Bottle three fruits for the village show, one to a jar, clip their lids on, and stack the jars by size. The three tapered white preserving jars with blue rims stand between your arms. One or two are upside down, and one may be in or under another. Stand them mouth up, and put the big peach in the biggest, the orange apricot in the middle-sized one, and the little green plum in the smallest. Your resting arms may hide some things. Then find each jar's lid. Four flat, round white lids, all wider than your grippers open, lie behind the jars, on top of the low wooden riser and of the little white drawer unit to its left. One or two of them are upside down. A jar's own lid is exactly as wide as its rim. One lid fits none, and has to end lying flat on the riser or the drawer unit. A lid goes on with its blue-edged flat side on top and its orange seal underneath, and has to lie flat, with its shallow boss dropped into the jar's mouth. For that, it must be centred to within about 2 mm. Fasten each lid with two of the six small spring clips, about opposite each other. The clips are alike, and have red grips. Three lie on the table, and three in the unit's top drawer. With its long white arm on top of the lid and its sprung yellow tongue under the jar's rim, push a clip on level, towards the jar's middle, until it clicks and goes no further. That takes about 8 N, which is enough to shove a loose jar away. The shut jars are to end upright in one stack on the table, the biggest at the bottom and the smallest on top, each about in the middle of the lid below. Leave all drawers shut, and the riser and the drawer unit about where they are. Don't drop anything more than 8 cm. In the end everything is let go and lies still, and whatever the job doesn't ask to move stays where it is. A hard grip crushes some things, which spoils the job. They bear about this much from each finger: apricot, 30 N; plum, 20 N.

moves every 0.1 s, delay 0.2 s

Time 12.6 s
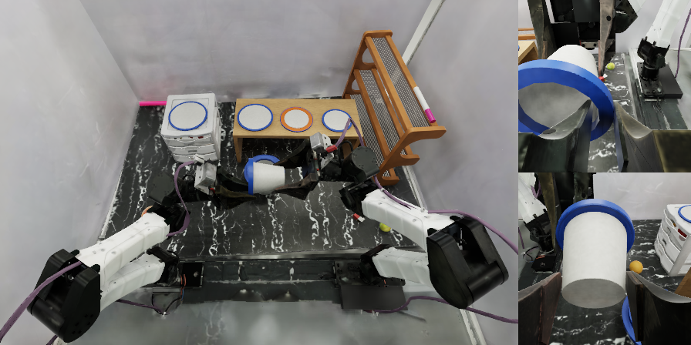C560 R505646331401489499499501600067 L493647319599486500500500400018

R500500501502500500520 L499496498503501499490
R500500501502500500519 L499496498503501499490
L499495498503500499485
L499495498503500499485
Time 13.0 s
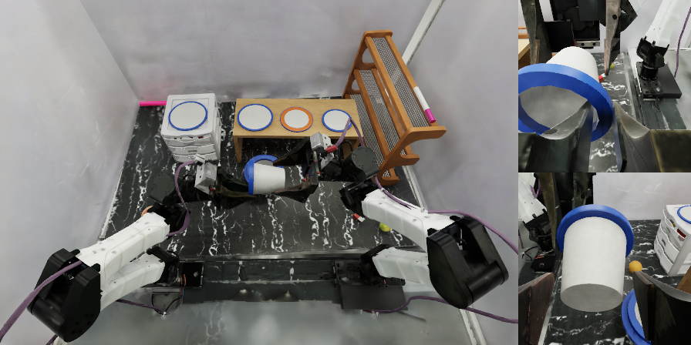C560 R505646331401489499499500600085 L493648319599487500500498400016

L499495499503500498485
L499495499503500499490
L500496500
L500497500
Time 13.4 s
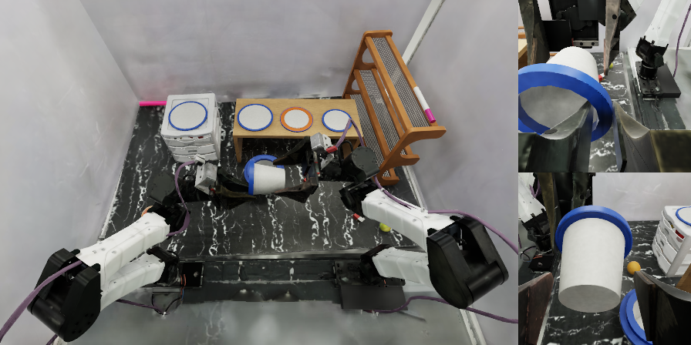C560 R505646331401489499499499600086 L493647319599486500499499400016

R508500497500498500500 L500497500
R516501495500496500500 L500497500
R532504497499499499500 L500498500
R546510499498502498500 L500498501
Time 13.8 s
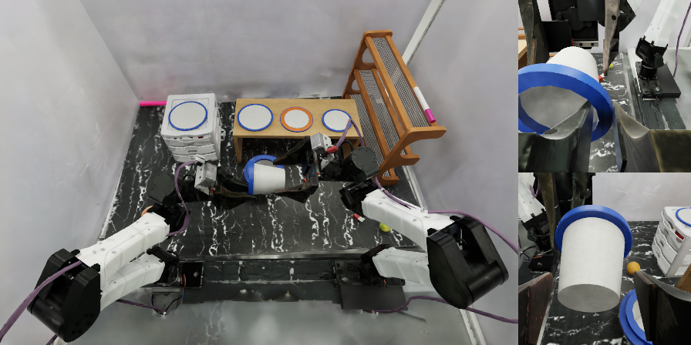C560 R505645331401489499499498600086 L493647319599486499499499400016

R552528495493510494500 L498504501498499502490
R552543491489516490500 L495510501495499504490
R548553485486522488500 L501532504485493515490
R546560486484527486500 L508553507476487525490
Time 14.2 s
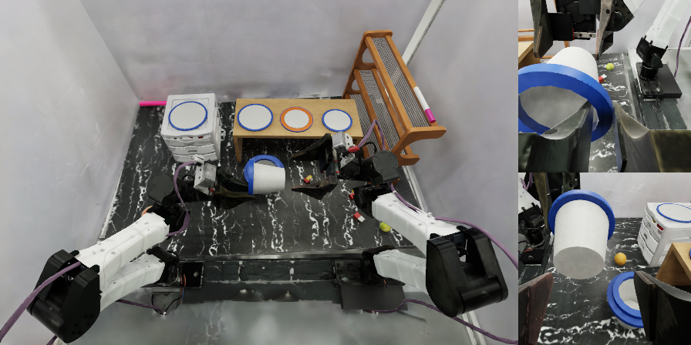C560 R519646333401489508508495600086 L493647319599486499499500400016

R545567488481529486500 L518564506473485534490
R545572490479530486500 L523570503474486540490
R547572489481529481473 L522570502480489545490
R548571486483527477473 L518569501484492548490
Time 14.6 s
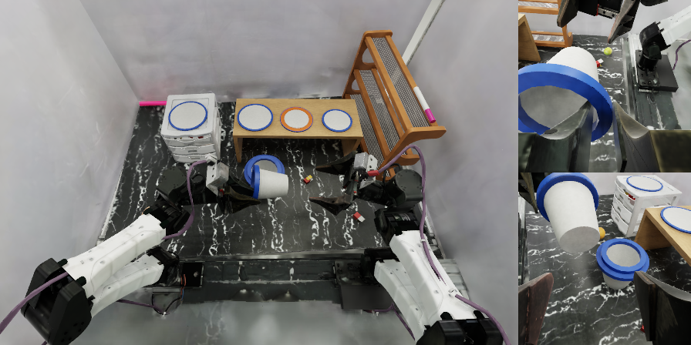C560 R533652329406498533534490594086 L497652317600502505505488401016

R550567483483526473480 L513566500490497549490
R553558481484525470500 L508560497494500549490
R557552481485521467500 L504550495498505548490
R557551481483516466500 L503545494501508548490
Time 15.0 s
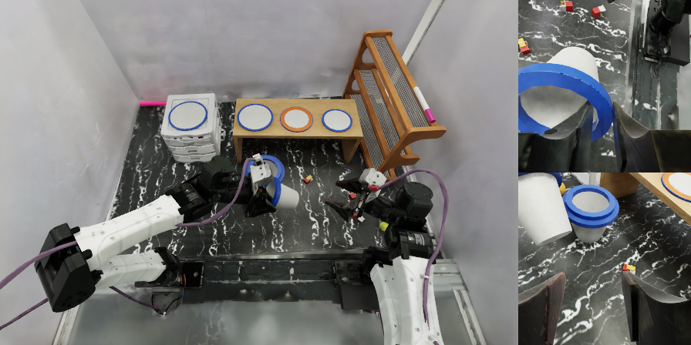C560 R548665328423518561559486579059 L507667317590542505516479404016

R563554479477510463500 L500542494503511548490
R567556477471506462500 L496542493504513548490
R567555474466499465500 L495540493504515547490
R566553472464493470500 L496536493505517545490
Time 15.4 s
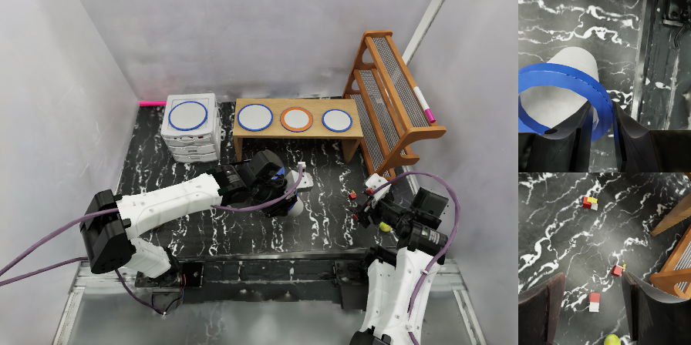C560 R568676327451549572570472566059 L516676317567574500513488402016

R560549472463488481500 L504533495505516538490
R555545473462487491500 L510530495505515531490
R540535479470488498500 L501529495503510524490
R527525484478490501500 L491527495501506519490
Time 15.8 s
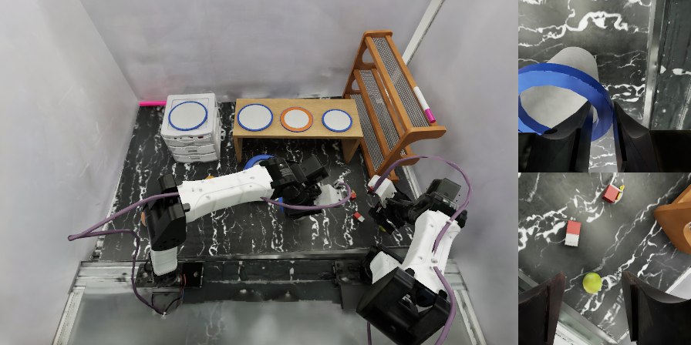C560 R590691322469582548562479576059 L525684317539592498499498400016

R510513488488493501500 L480526495500502515490
R502504491494496501500 L481524496499501511490
R495502492496498503500 L483522498499500509490
R492502492497499504500 L482523496498500509490
